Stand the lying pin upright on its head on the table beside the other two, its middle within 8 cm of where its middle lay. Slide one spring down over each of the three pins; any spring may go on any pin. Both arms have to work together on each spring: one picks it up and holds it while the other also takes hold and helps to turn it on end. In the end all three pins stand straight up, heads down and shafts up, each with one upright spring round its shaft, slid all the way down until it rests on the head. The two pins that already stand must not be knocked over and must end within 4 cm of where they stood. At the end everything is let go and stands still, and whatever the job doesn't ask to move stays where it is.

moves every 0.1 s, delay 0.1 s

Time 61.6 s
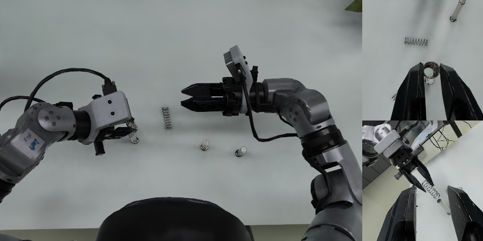C576 R499632297400503499501563578031e563624257 L478647288564574518529499404016e422608243

R500497502
R501497502
R501497502
R501497502
R500498501
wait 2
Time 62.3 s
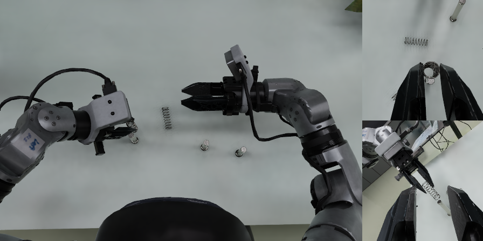C576 R499632298400501499500563578031e563624257 L478647288564574518529499404016e422607243

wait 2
L497502498
L495504497500500501490
L495503496
L496502497
L497501498500501500490
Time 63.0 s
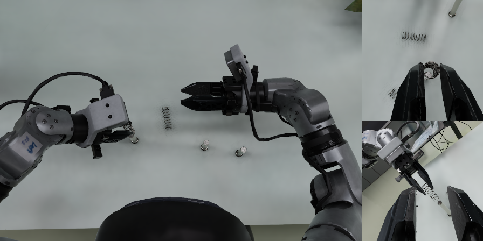C576 R499632298400501499500563578031e563624257 L476649286563575517529498404016e422607241

L499502500
L499505501
L500505501
L501504500
L501502500
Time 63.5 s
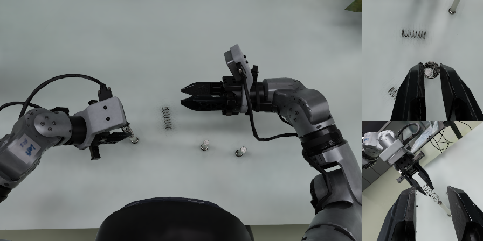C576 R499632298400501499500563578031e563624257 L475650286564575518529498404016e422607241

hold
hold
hold
hold
hold
L500500500
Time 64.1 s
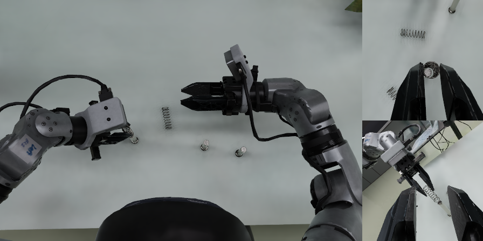C576 R499632298400501499500563578031e563624257 L475650286564575517529498404016e422607241

L500501501
L499503501
L499505500
L499506500
L499507499
L499508499
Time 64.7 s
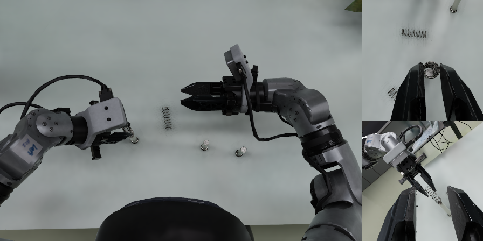C576 R499632298400501499500563578031e563624257 L475652287564575518528498404016e422608241

L500508499
L500509499
L498512498
L500500500500500500490
L500500500500500500490
